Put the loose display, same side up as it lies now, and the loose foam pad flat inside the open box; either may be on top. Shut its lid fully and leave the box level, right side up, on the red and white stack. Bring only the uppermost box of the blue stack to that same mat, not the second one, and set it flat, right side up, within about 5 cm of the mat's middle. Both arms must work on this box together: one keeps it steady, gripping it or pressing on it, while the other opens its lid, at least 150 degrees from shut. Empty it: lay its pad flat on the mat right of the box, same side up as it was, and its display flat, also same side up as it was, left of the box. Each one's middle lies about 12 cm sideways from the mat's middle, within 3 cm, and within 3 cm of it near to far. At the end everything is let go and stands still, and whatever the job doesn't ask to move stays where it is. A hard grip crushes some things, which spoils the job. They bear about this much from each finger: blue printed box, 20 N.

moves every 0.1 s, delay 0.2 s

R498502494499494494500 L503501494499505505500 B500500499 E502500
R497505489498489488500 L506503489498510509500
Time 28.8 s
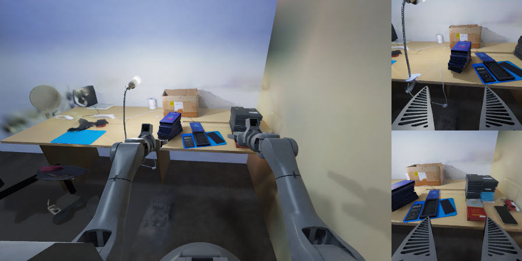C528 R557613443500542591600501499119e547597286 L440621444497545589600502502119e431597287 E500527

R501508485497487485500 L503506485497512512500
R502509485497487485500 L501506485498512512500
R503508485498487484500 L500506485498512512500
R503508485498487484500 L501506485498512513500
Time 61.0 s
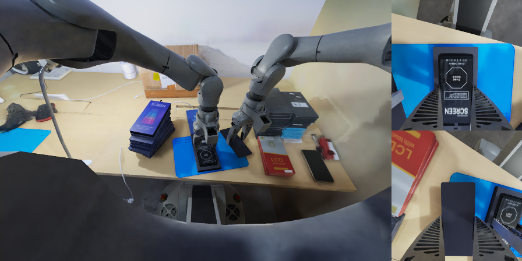C547 R547644366487599499409488459069e604533313 L512650358499600500401499484068e454511328 E500547

L500500500500500500509
hold
hold
hold
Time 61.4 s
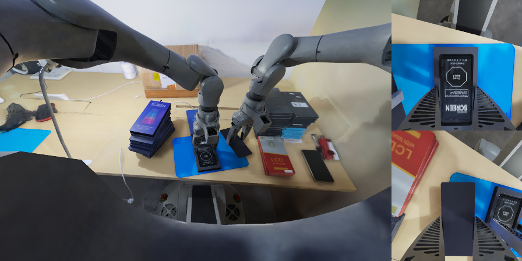C547 R547644366487599499409488459069e604533313 L512650358499600500401499484080e453510328 E500547

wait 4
L489490498501500497500
L478480496501500494500
L474479501502500494500
L470483503502499493500
L466488500502499491500
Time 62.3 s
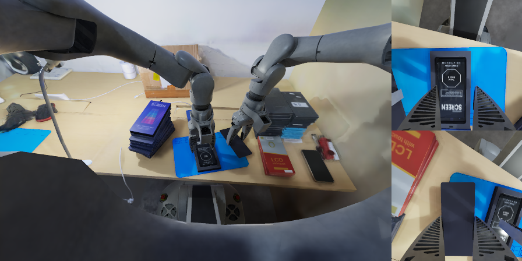C547 R547644366487599499409488459069e604533313 L508646356505600500401505485080e444506327 E500547

L463489500502499491500
R493500499500501499500e496493504 L475491501501491492496
R487501497500502499500e493493506 L486493503500483494500
R473497499501504498500 L491495504499482495493
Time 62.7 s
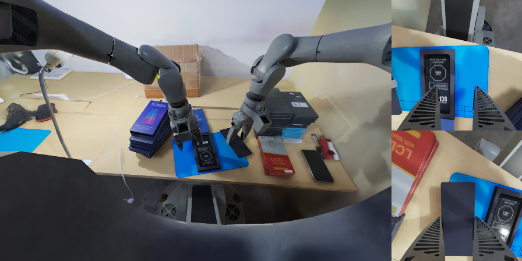C547 R547645365488599499409488460069e603532314 L496641356516599502403517482079e426502322 E500547

R466499495500506497500 L493496504499484496495
R469500495500505497500 L494498503500487497500e482506491
R469501495500505497500 L494498503500487497496e482507491
R466501493500506497500 L492499501498485497500
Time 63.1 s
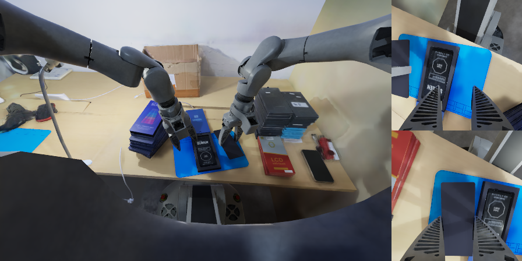C547 R538644364491600500406491466069e599531317 L493639357523597505411523461071e416502318 E500547

R469501493500505498500 L494499501498487497500
R469503492500505497500 L495498502499487497495
R467503492500506496500 L495497502499486496495
R469502492500505497500 L495498503499487497500
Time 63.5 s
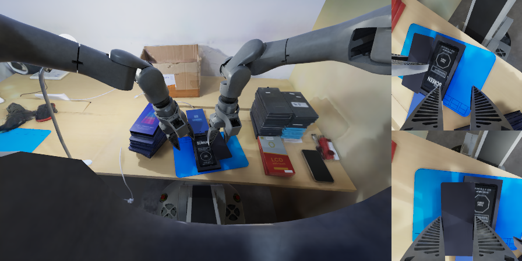C547 R525644363495600501403495474069e591531320 L491638358526596508421526445065e410504315 E500547

R475506494500504498500 L494498503499485496496
R479508495499504499500 L494497503499484496495
R483507495 L494498502499488497500
R491508496 L494498503499487497500
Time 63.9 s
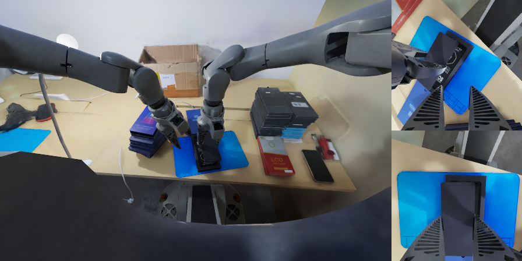C547 R515646361499600501402500481069e583533323 L489636359529595512435529430057e405505311 E500547

R496510497 L494497503499485496500
R498509499 L494498502499488497500
R499505499e497496502 L494499502499488497486
R500502499e498493502 L494498502499486497486
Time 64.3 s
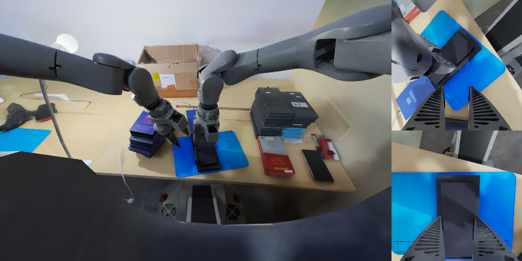C547 R512649360499600500401499483069e579535323 L488635360531593517450531419056e401506308 E500547

R498498501 L494499501499487498495
R498499499 L494499502499487497500
L494498502498486496500e491509491
L493499501498488497500
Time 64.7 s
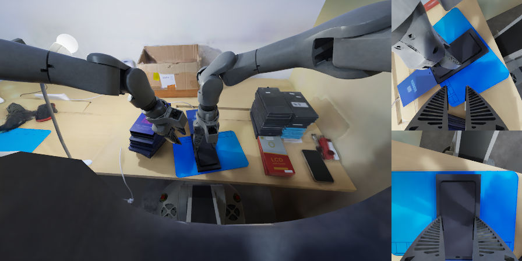C547 R512650360499600501402500483069e579534323 L486633361532592522467532411040e398507305 E500547

L494504497498493499500
L497503498
hold
hold
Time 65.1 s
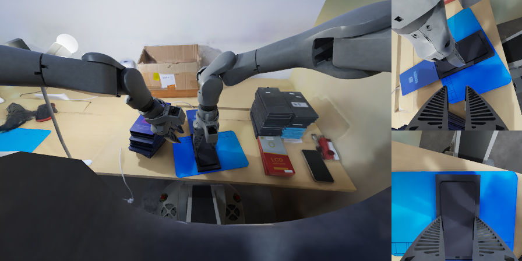C547 R512650360499600500401499483069e579534323 L485632362533591524480532407040e396509303 E500547

hold
hold
hold
hold
R501500501
hold
hold
R501500501500501500500
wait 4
R501500501500500500517
R501500501500500500517
R500500500500500500511
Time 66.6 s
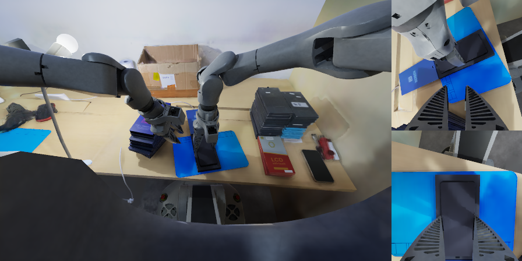C547 R512650360499600500401499483072e579534323 L485633362533591524480531407040e396509303 E500547

hold
hold
hold
hold
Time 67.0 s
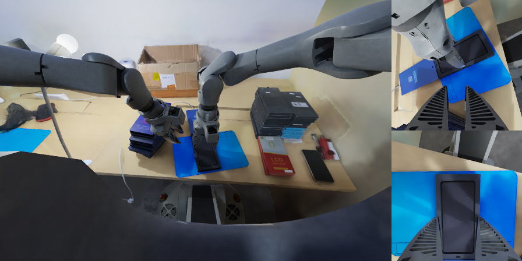C547 R512650360499600500401499484084e579534323 L485633362533591524480531407040e396509303 E500547

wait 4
R498499513502500500530 L502499502499494496500
R496499525504500500530 L504499505497487491500
R494499531505499500517 L503501505496484490500
R492499530505499501500 L501502505496483490500
R492500528505500501500 L500502504496484491500
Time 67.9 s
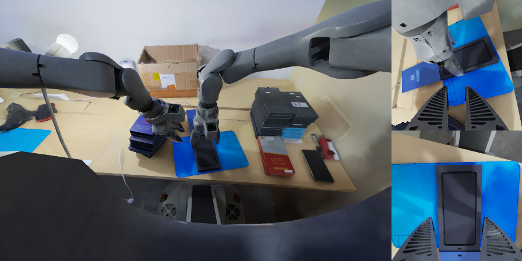C547 R512650367500600504401500484112e577535324 L487631363537589526494530405040e395510301 E500547

R494500523504500501500 L499502504497486492500
R495501516 L499502504498490494500
R496505509 L501501504497488492500
R497508504 L504498506496485490500
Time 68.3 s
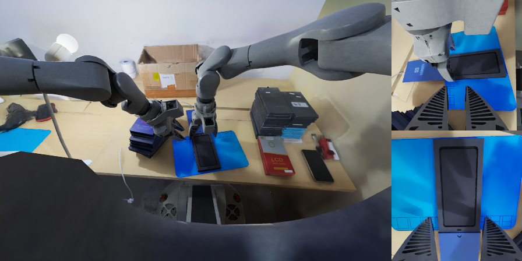C547 R510650377499599510401500485113e572536324 L488631365542585530517525405040e392513298 E500547

R498510501 L503499506496484490500
R499510499 L503500505497486491500
R500508498 L502501504498490493500
R501505499 L502500505498489492500
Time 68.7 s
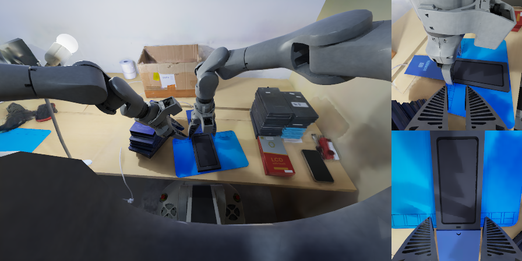C547 R509652379498599510401500485113e569538324 L489631367547581534539516409040e390516296 E500547

R501503500 L504498507497485490500
R501502499 L502499505498490494500
R501502499 L502499504498491494500
R501502499 L503498506497487491500
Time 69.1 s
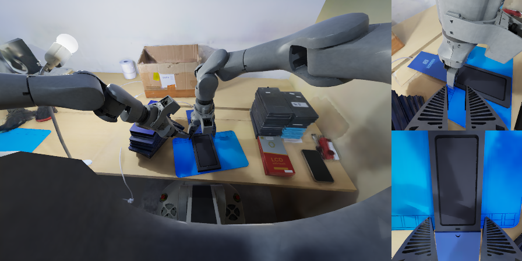C547 R509653379498599510401499485113e568538323 L490631368549578539555507417040e389518294 E500547

R501502499 L502499505499490493500
L501499503500496498500
hold
hold
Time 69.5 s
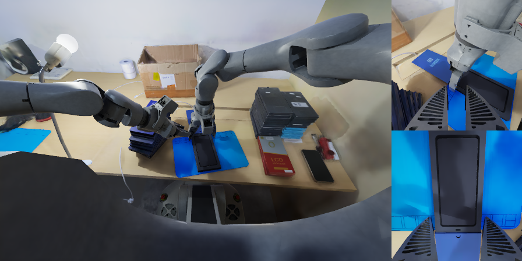C547 R509654379498599510401500484113e568539323 L491630370550575544566500425040e388520293 E500547

hold
hold
R500500500501500500495
R500500500501500500495
R500499502501500500495
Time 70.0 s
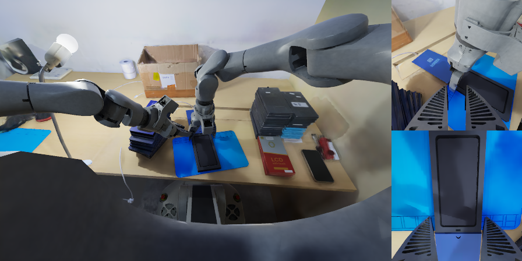C547 R509654379498599510401500484113e569539323 L491630370550575544566500425040e388520293 E500547

R501499503500500500495
R501499502500500500495
R500500500500500500495
R499500499500500500495
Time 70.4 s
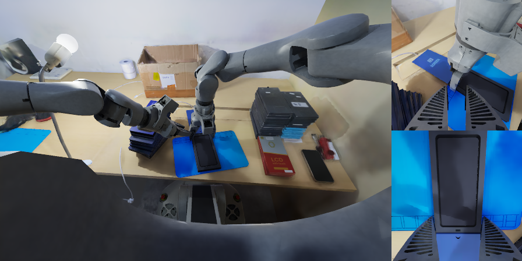C547 R509654379498599511401500484105e569539323 L491630370550575544566500425040e389520293 E500547

R500500500500500500495
R500500500500500500507
hold
hold
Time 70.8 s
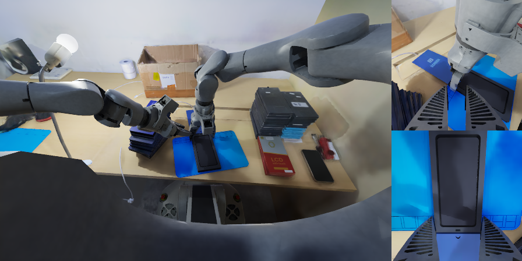C547 R509654379498599511401500484104e569539323 L491630370550575544566500425040e389520293 E500547

hold
R500496500503500500500
R500492500505500501500
R508492501504501501500
R517494502503502500500
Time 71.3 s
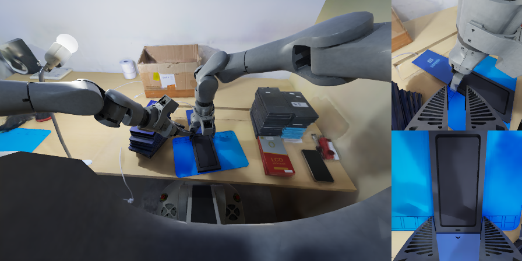C547 R509653378498599513401500483104e571538323 L491630370550575544566500425040e389520293 E500547

R523496502502502500500 L506502505498497495500
R524497502502502500500 L512503511496494491500
R524497502 L518504516495491488500
R523497502501502501500 L522504517494489486500
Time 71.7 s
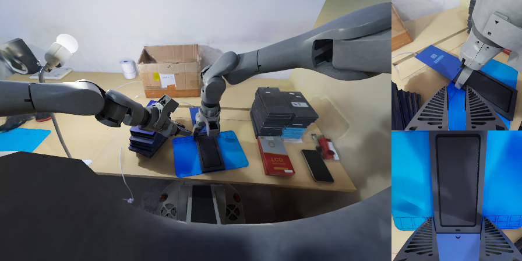C547 R515651378498599516401500485104e580535323 L493630371552573544568496427040e389521294 E500547

R523497502502503501500 L523505518494488485500
R524498502502503500500 L522506519494488485500
R523497502 L522506519493488485500
R524497502501502500500 L523506519493488485500
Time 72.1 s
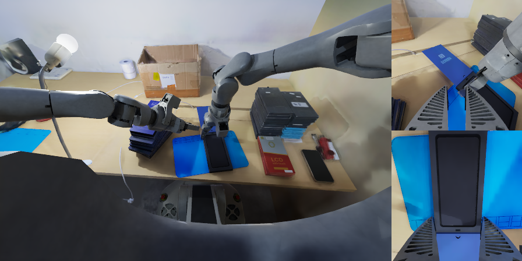C547 R524651378498598518401500488104e589533321 L501631378558567547576476439040e393526298 E500547

R523497501 L524506518494489485500
R523498501501502501500 L523506517494489485500
R523497502502502500500 L523506517493489485500
R523497502502503500500 L523506517493489485500
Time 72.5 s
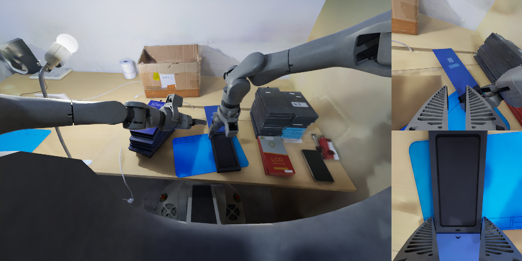C547 R534650377498598519401500490104e596531318 L510633386563558551577454456040e398533303 E500547

R523497502 L523506517494488485500
R524497502501502500500 L523507517494488485500
R514498501e511503493 L523507517493489485500
R504499500e505504496 L521507516494489486500
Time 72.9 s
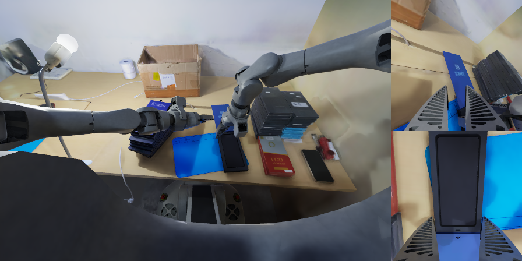C547 R543649378499598521400500493104e603530315 L519634394566550556572435474040e404542306 E500547

L514505509497493492500e512521499
L510511503498497496500e510517498
L507518500498498498500
L507517499
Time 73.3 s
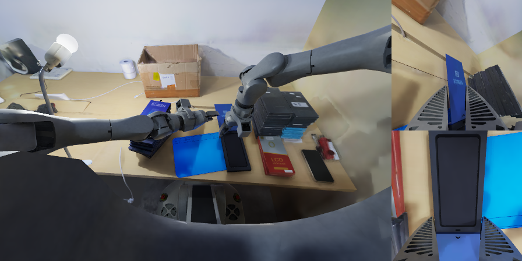C547 R545649378499598521400500494104e605530313 L526635400566544562563423487040e411550307 E500547

L504508501
L501506501
L501507501
L501508501
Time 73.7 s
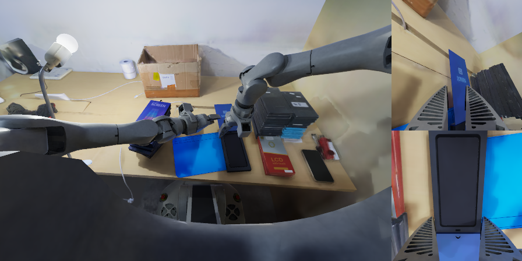C547 R545649378499598521400500494104e605531313 L528640400566544561562422489040e414554308 E500547

L501508500
L501508500
L501508500
L501507500
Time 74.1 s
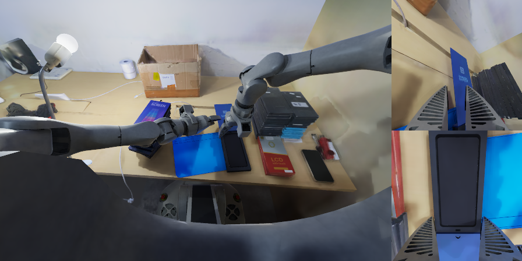C547 R545649378499598521400500494104e605531313 L529643400566544561562422489040e416555308 E500547

L500504500
hold
hold
hold
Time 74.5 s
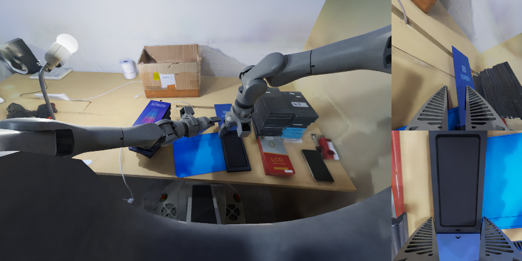C547 R545649378499598521400500494104e605531313 L530645400566544561562422490040e417556308 E500547

hold
hold
hold
hold
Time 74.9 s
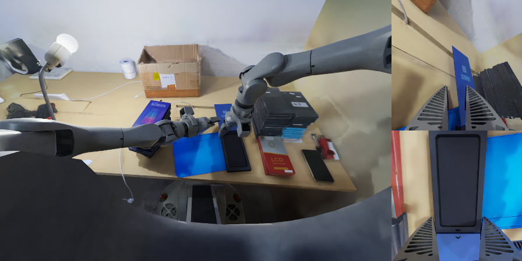C547 R545649378499598521400500494104e605531313 L530645400566544562562422489040e417557308 E500547

L503504500
L506508501500499499500
L511506502
L514503503
L514500504
L512500504
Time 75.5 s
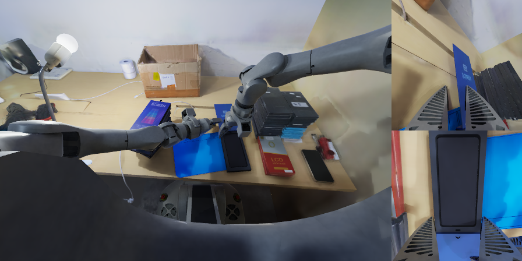C547 R545649378499598521400500494104e605531313 L532647401565543562561422490040e420558308 E500547

L507499504500501501500
L502497503
R500504501498500500500 L501492502504508504500
R500507501496500500500 L503489500507515506500
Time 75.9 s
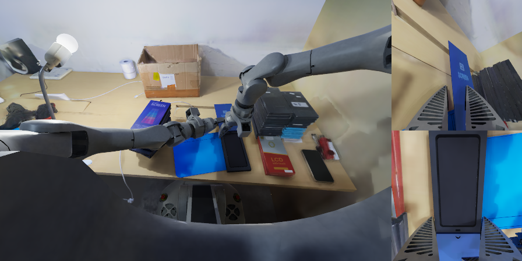C547 R545649378499598521400500494104e604531313 L536647402566543562561422489040e423558310 E500547

R499508500495501500500 L501484504508517507500
R498508499494500500500 L501483505508516507500
R497508499495500501500 L500480502508515506500e497483508
R496507498496500501500 L499481499507513504500
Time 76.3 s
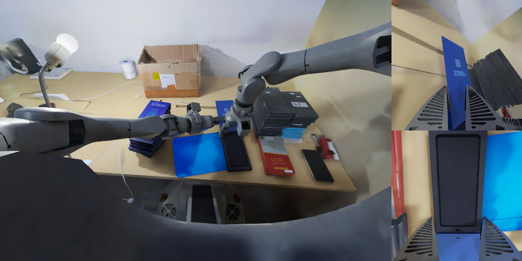C547 R546651379500599517400501494104e601532315 L538643401574543552563429470040e423553313 E500547

R496506498496500501500 L498486497505510503500
R496503498 L498492499503505502500
R497501498 L498492499503505502500
R497501498 L499493497503506502500
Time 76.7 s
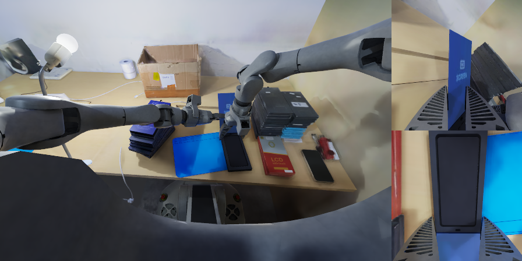C547 R546654379500599512400500493104e598533317 L538637400579543544561436453040e422547315 E500547

R497501498 L499492498503506502500
R497500498 L499493499503505502500
R497500498 L499493499503505502500
R497500498 L498493498502505502500
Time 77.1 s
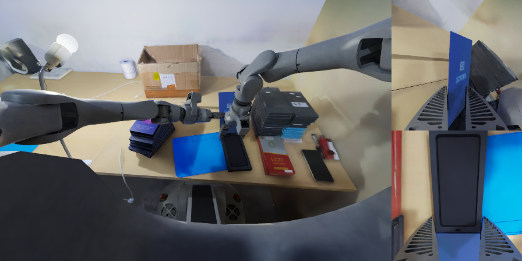C547 R546654379500599511400500493104e597533317 L538634399581543539558439446040e421545316 E500547

R498500499 L498494499501503501500
L498497501
hold
hold
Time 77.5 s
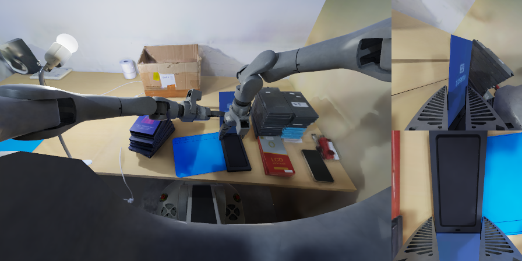C547 R546654378499599511400500493104e597533317 L538632399583543536556442441040e421543317 E500547

hold
R500500500500500500517
R500500500500500500517
R500500500500500500511
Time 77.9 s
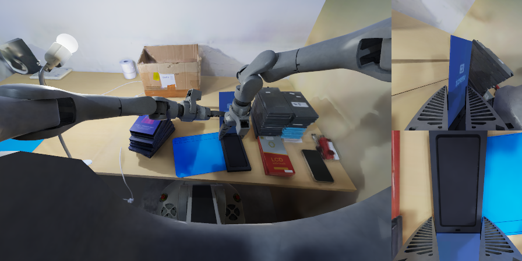C547 R546654378499599511400500493107e597533317 L538632399583543536556442441040e421543317 E500547

hold
hold
hold
hold
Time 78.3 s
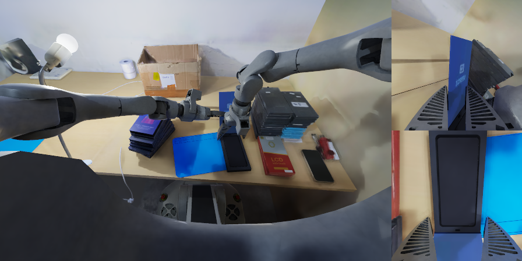C547 R545654378499599511400500493119e597533317 L538632399583543536556442441040e421542317 E500547

R501486500 L500495496503502501500
R501472500 L501490491506503502500
R515473497500500499500 L501487491506503502500
R527481491499500499500 L500487494505502502500
R532487488498500499500 L500489496505501502500
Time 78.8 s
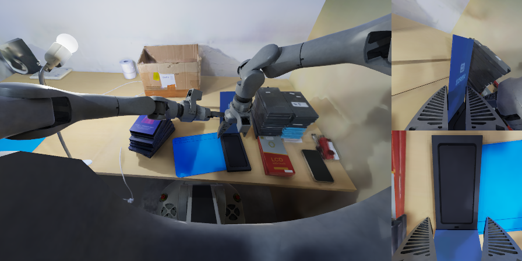C547 R546648377499599510400499493119e599530316 L538630396583543535555446437040e419541316 E500547

R535491487498500500500 L500489495505502502500
R536493486498500500500 L500489494504502502500
R538494486498501499500 L500489495504501502500
R537494487498501499500 L500492492506503502500
